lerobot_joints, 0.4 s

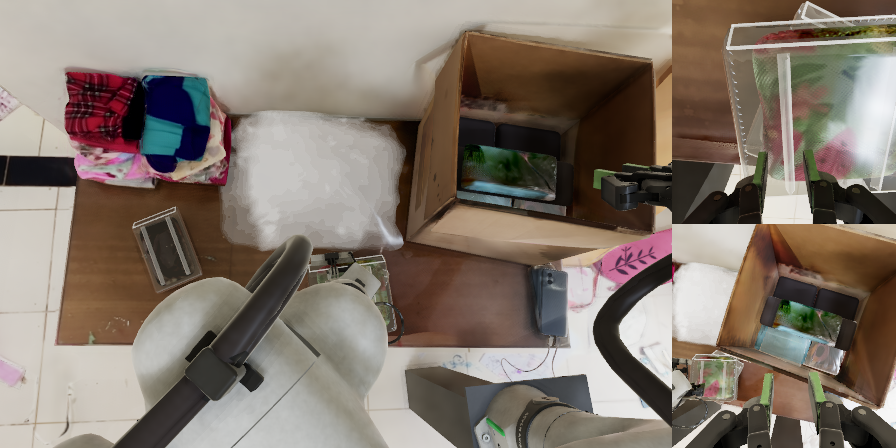R joints 3 -58 -8 -158 -1 126 -7, 364 -318 580, 44 9 -89, 13 -99 -3, 36. L joints -50 33 -1 -153 -9 187 -44, 239 27 92, 0 1 -100, 6 -100 -1, 36. Camera 212 78 1129, 21 -7 -98, -9 -100 5
{"right_j1.pos": 3.2, "right_j2.pos": -58.2, "right_j3.pos": -7.7, "right_j4.pos": -158.4, "right_j5.pos": -0.9, "right_j6.pos": 126.4, "right_j7.pos": -6.9, "right_grip.pos": 39, "left_j1.pos": -49.9, "left_j2.pos": 33.2, "left_j3.pos": -1.3, "left_j4.pos": -153.4, "left_j5.pos": -8.6, "left_j6.pos": 186.6, "left_j7.pos": -43.7, "left_grip.pos": 40}

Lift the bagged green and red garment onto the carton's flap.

{"right_j1.pos": 14.2, "right_j2.pos": -46.1, "right_j3.pos": -9.8, "right_j4.pos": -150.3, "right_j5.pos": 4.5, "right_j6.pos": 126.6, "right_j7.pos": -16.6, "right_grip.pos": 40, "left_j1.pos": -48.2, "left_j2.pos": 37.4, "left_j3.pos": -2.3, "left_j4.pos": -150.5, "left_j5.pos": -8.0, "left_j6.pos": 187.8, "left_j7.pos": -43.4, "left_grip.pos": 40}
